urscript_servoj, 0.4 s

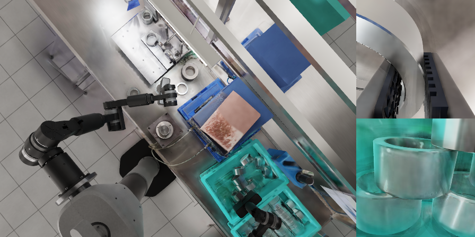R joints -59 51 67 -101 51 114 -64, 471 -421 121, -2 2 -100, 100 1 -2, 80. L joints -115 -94 122 -86 -7 121 15, 506 329 57, -15 16 -97, -74 -67 0, 12. Camera 447 102 1491, 3 3 -100, 77 -64 0
servoj([-1.0238, 0.8860, 1.1761, -1.7593, 0.8886, 1.9881, -1.1086]) # right
rq_move(0) # right
servoj([-2.0004, -1.6355, 2.1373, -1.4990, -0.1280, 2.1093, 0.2558]) # left
rq_move(216) # left

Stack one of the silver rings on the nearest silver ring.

servoj([-1.9886, -1.6920, 2.0515, -1.7400, -0.0879, 2.3706, 0.0630]) # left
rq_move(255) # left
